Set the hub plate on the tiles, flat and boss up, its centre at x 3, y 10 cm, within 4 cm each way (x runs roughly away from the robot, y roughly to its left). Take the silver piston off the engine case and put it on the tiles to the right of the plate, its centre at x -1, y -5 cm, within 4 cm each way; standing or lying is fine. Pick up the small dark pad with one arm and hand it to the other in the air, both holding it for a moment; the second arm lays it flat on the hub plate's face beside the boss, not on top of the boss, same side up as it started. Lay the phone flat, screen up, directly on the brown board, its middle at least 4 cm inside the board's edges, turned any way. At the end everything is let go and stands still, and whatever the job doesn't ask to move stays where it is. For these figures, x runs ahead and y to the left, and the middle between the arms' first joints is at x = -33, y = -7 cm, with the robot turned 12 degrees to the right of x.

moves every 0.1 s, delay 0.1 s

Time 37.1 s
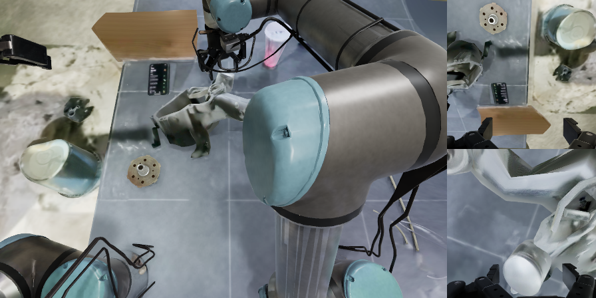C568 R501661379506599484407500462080 L415587324497587549400498497088

R501502499499500499460
R501501499499500499460
hold
R500500499500500500460
R500500499500500500460
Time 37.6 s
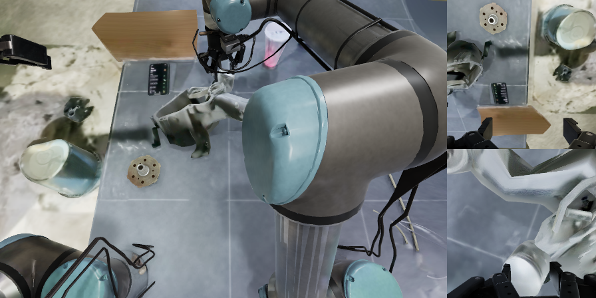C568 R502662379507598484407500462051 L415587324497587549400498497088

R500500499500500500460
R500500499500500500460
R500500499500500500460
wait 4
R499495501
R498489503
R497484504
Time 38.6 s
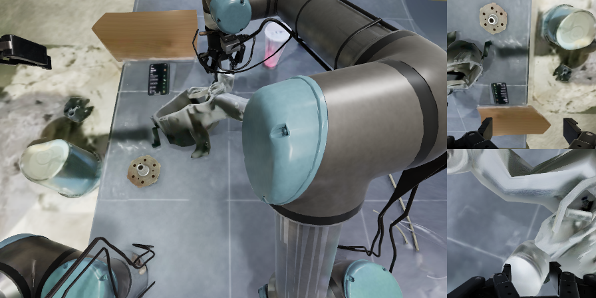C568 R502662379507598483407500462051 L415587324497587549400498497088

R496479506
R496478507
R496477507
R496477507
R496477507
